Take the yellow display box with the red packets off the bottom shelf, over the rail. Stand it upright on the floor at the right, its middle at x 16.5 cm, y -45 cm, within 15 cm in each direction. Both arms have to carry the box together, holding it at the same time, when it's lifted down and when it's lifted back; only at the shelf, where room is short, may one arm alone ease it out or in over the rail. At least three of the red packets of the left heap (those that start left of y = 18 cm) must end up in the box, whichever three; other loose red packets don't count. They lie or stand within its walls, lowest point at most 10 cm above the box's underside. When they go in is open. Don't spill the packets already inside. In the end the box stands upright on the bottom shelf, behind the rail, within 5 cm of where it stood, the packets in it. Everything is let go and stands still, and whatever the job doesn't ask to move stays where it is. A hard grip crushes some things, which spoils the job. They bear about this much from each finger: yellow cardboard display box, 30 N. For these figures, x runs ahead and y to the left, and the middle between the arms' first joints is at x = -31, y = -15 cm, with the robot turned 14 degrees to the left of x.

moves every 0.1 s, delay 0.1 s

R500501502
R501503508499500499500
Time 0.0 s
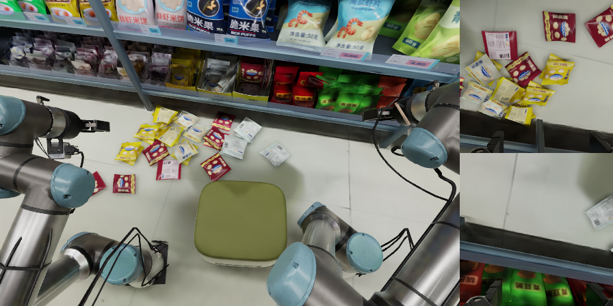C562 R614650358496588547400497497087 L390646347496587548400498496088

R501506518498501497500
R500510532498502495500
R496514547498503493500
R488518563499504491500
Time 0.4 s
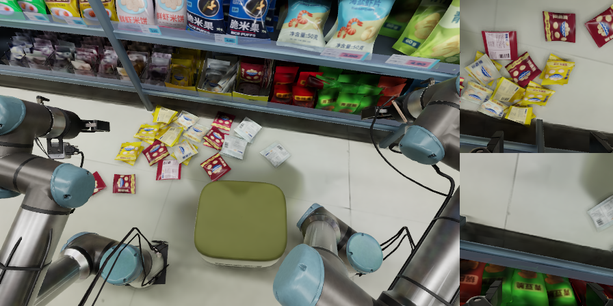C562 R614651361498589546400499498087 L390646347496587548400498496088

R476522577502505490500
R460526589505506489500
R440530596508507489500
R418533599512507491500
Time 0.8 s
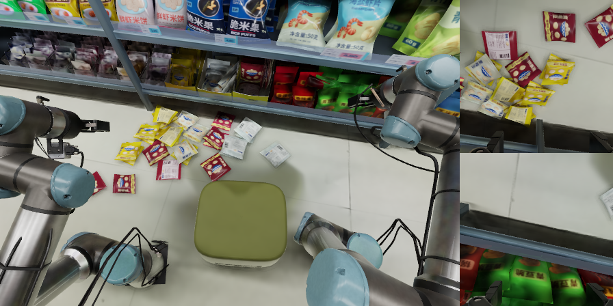C562 R610657378507589545400507501087 L390646347496587548400498496088

R430526576511506493500
R413527571514506495500
R397528564517506497500
R378531558520507500500
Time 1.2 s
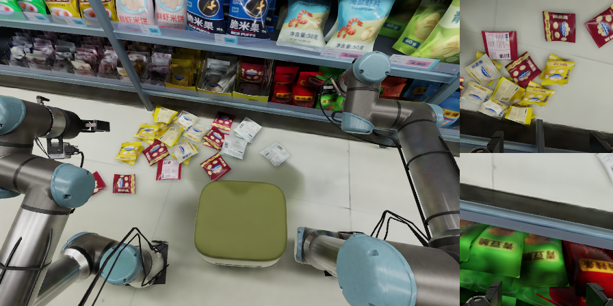C562 R592664399515584553401513508087 L390646347496587548400498496088

R399525542517505501500
R390526532518505503500
R387527521519504505500
R383528512519504507500
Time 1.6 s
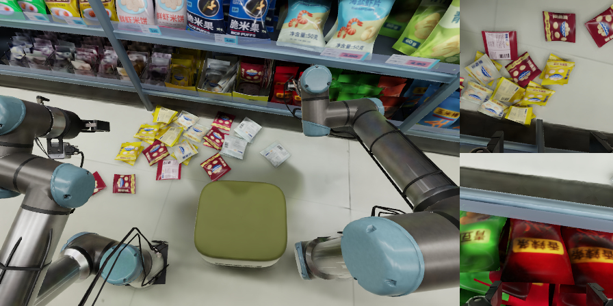C562 R566671411518575564402512514087 L390646347496587548400498496088

R386527503518504508500
R401523496516503508500
R425517494512502506500
R450511494508501504500
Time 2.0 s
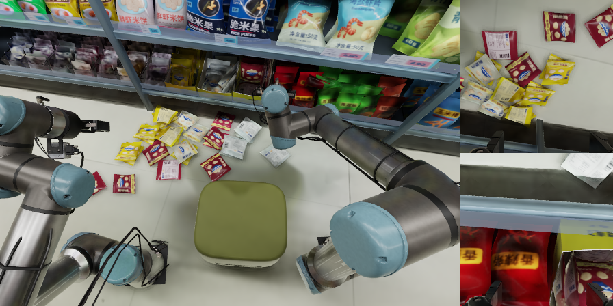C562 R540677413517566573402504519087 L390646347496587548400498496088

R471506496505501503500
R485503498503500502500
R492501499
R496500500
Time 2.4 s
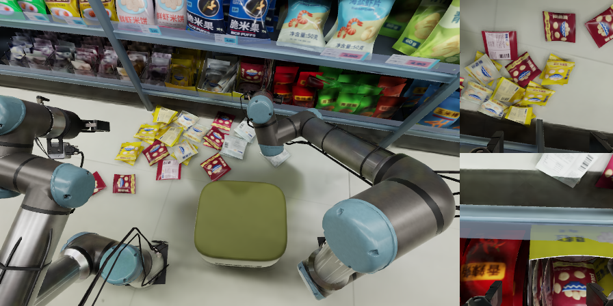C562 R531679412516562577402500520087 L390646347496587548400498496088

R498501500
hold
hold
hold
